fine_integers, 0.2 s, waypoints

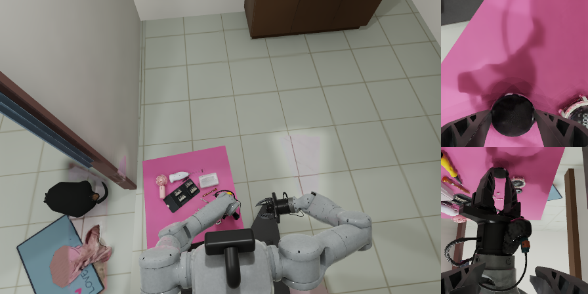R 231 -175 207, 0 91 -42, -100 1 1, 44. L 262 -18 27, 0 0 -100, -70 71 0, 36. Camera 23 14 1504, 40 -2 -92, -8 -100 -2
23051,-17548,20708,-15143,15306,9756,4378,26163,-1816,2697,11944,-29028,10,3597

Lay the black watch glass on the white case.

23030,-17554,20681,-15145,15307,9755,4416,26174,-1798,4200,11957,-29066,102,3138
